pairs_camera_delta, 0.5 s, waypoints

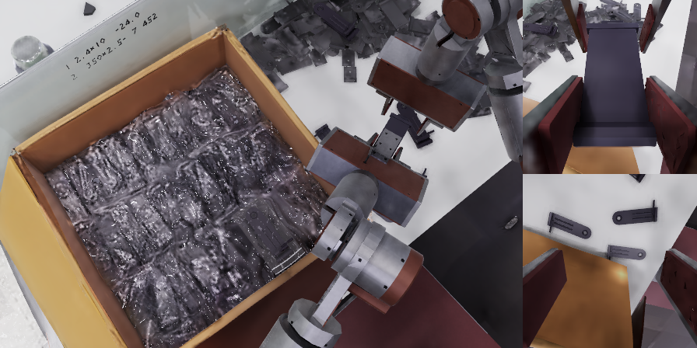R 238 -95 933, 0 31 95, 84 51 -17, 59. L 191 -40 871, 38 -35 86, 84 51 -16, 36. Base. Camera 1102, 0 -30 -95

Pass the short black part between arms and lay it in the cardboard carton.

R: position x=+0 y=+0 z=+0 rotation rx=+0.1 ry=+0.0 rz=+0.0 grip=-1 | L: position x=-63 y=+4 z=-59 rotation rx=-0.9 ry=-2.3 rz=-3.4 grip=-36 | base forward=+0 left=+0 turn_left=+0.0
